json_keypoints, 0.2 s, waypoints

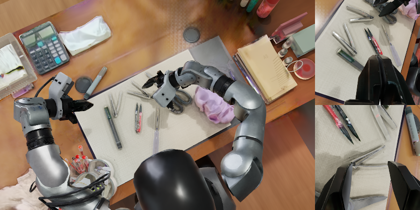R 319 -53 50, 16 72 -67, 80 31 52, 40. L 328 125 159, -11 -75 -66, -72 -39 57, 0. Camera 107 15 944, 18 -8 -98, -42 -91 0
{"right": {"points": [300.5, -140.0, 131.1, 295.5, -62.4, 35.0, 343.3, -44.1, 65.9]}, "left": {"points": [341.5, 214.1, 237.6, 321.0, 120.7, 164.5, 335.4, 128.5, 153.1]}}

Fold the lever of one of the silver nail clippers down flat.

{"right": {"points": [297.5, -142.0, 129.6, 292.5, -60.9, 36.3, 342.8, -46.0, 66.1]}, "left": {"points": [345.1, 204.3, 236.9, 327.8, 112.6, 160.7, 342.6, 120.9, 150.0]}}
